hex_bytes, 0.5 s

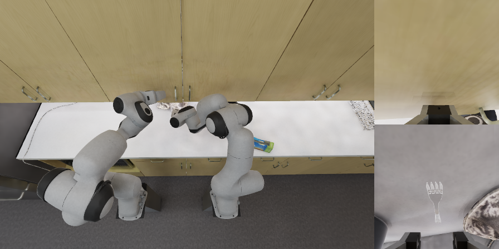R 16 1151 725, 32 67 67, -90 -2 45, 32. L -180 803 626, 40 62 67, 89 -42 -14, 0. Camera 1230, 0 88 48, 100 -1 0

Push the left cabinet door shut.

7FE7FD7F87FA80F8049798337FE858835806827FFF
